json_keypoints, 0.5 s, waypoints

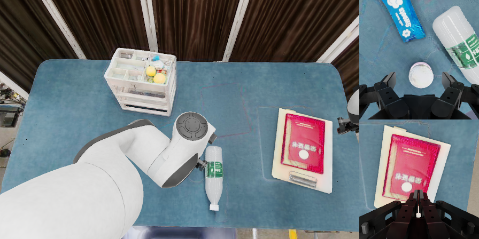R 517 -513 189, 0 0 -100, 7 -100 0, 1. L 400 -15 99, 0 1 -100, -57 -82 -1, 77. Camera 237 -5 864, 37 3 -93, 9 -100 0
{"right": {"points": [517.5, -513.1, 309.0, 516.3, -502.2, 189.0, 517.7, -523.6, 189.0]}, "left": {"points": [399.8, -15.4, 218.9, 372.7, -54.6, 98.6, 427.4, 25.3, 99.2]}}

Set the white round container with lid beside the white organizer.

{"right": {"points": [517.7, -513.1, 309.0, 516.3, -502.4, 189.1, 517.8, -523.3, 189.0]}, "left": {"points": [374.5, -7.0, 214.8, 343.3, -45.1, 94.5, 406.8, 32.1, 95.1]}}
